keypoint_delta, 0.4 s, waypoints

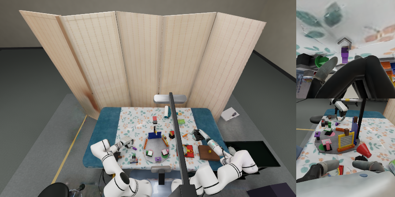R 393 1030 515, -91 42 6, 4 -6 100, 26, tips 2 95 115, -11 121 143, -15 84 77, -31 79 71, -50 84 67. L -182 1176 491, 61 74 -29, 44 0 90, 31, tips 26 95 122, 49 121 140, 39 79 81, 55 75 68, 71 79 61. Camera 1216, -1 72 70, 100 1 0

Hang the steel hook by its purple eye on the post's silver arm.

R500500500500500495500500505t500500500i500499500 L525528486502500504496500494t500500500
